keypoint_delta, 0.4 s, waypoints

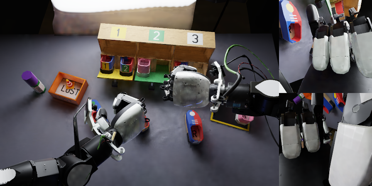R 121 586 288, -16 97 19, 99 17 -1, 44, tips 39 106 69, 43 37 75, 22 73 5, 37 71 -9, 48 71 -25. L -69 606 224, -15 94 31, 91 0 42, 56, tips 43 -113 73, 43 -31 76, 22 -72 11, 34 -72 -3, 47 -70 -18. Camera 726, 0 92 40, 100 0 0

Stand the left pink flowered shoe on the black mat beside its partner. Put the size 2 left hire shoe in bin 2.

R397508559513510476526501473t500499500i500500500r500500500 L455557472487489525482491506t500500500i500500500
